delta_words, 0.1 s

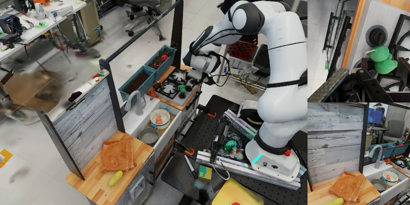R 220 1042 1058, -28 96 8, -92 -29 25, 46. Camera 1267, 0 75 66, 100 0 0

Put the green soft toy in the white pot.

R left 2 down 5 away 16 cw 2 tipleft 2 open 1
